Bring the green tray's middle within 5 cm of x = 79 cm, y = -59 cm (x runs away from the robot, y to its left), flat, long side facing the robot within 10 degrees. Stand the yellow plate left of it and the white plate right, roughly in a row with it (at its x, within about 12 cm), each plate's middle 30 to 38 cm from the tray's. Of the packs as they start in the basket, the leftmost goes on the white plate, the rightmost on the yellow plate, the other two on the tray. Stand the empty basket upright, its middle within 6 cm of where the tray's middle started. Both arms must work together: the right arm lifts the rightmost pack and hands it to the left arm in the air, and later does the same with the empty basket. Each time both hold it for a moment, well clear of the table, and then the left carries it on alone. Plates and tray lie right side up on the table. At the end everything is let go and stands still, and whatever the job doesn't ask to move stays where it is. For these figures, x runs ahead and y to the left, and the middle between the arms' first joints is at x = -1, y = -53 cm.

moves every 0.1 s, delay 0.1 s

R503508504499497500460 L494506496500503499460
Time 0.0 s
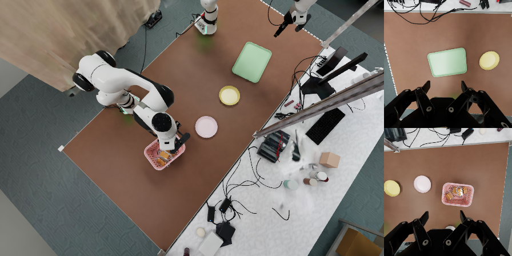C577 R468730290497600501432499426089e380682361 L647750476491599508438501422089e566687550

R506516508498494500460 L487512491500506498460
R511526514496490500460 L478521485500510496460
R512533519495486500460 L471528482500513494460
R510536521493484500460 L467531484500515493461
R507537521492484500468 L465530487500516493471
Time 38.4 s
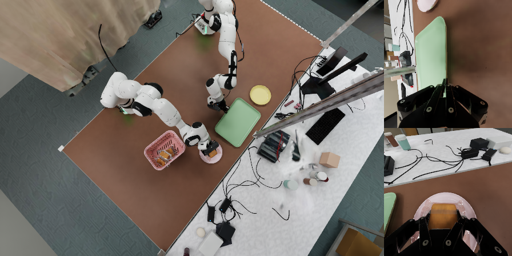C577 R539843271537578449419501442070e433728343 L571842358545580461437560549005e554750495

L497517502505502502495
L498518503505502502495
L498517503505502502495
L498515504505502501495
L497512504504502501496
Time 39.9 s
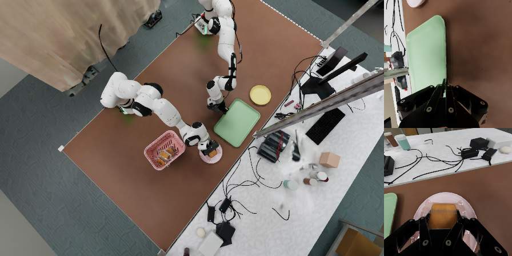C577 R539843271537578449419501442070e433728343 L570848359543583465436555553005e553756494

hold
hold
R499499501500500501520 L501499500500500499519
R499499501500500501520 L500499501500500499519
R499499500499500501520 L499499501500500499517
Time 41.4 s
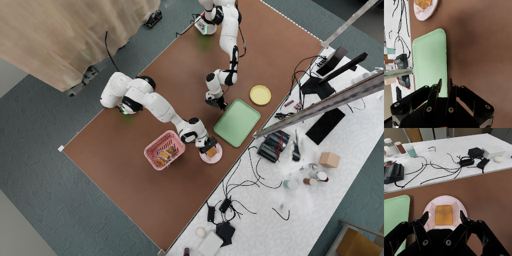C577 R532823274538578451421500439089e422711345 L565834366534586462433551554037e559734500

R447482502505494508500 L500465560497503517540
R447483501505494508500 L496465560497504516540
R448483502505493507500 L494464559497505516533
R449483503506493507500 L493463559497505515524
R449483503506493507500 L494463558497505515514
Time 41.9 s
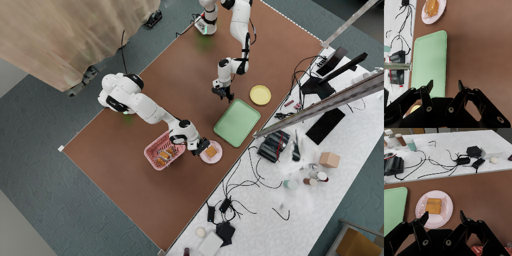C577 R516816272536583458427498432089e408700342 L568823380515589457426538555085e572717514

R448484503505494507500 L494463557497505515500
R448484503505494507500 L495463556496505515500
R448487503505494507500 L495463554496504514500
R448488503505494506500 L496464553496504514500
R447490502504494506500 L496464552496504513500
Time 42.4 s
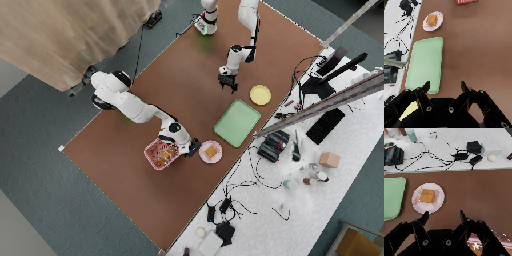C577 R499810271533588466433496426089e395692342 L569811395494589454422524557089e582706531

R447492502504495505500 L496465551495504513500
R447494502504495505500 L497465549495504513500
R447495503504495505500 L497466548495504513500
R447496503503495505469 L496466545495504513500
R448497503503496504469 L495467543495504514500
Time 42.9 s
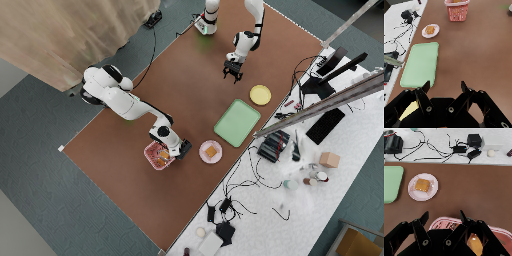C577 R481808270530591472439495421087e386687347 L570799411477584452421513560089e592703551

R448499503503497504471 L495466541495504515500
R449500503503497503482 L495465540494504516500
R449501503503497503491 L495467534494504514500
R450501503503497503500 L494470529494503513500
R450501503502497503500 L492477519495502509500
